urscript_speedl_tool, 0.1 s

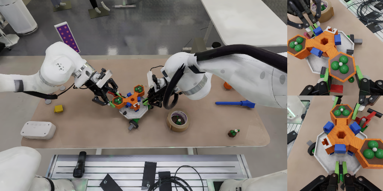R -2 637 390, -71 70 -8, -11 1 99, 9. L -144 619 386, 64 70 -31, -44 0 -90, 53. Camera 721, -2 83 56, 100 2 0

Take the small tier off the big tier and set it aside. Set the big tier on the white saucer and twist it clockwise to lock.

speedl(in_tool([0.000, 0.000, 0.000, 0.00, 0.00, 0.00]), a=5) # right
rq_move(254) # right
speedl(in_tool([0.003, -0.004, -0.011, 0.03, 0.00, -0.06]), a=5) # left
rq_move(217) # left
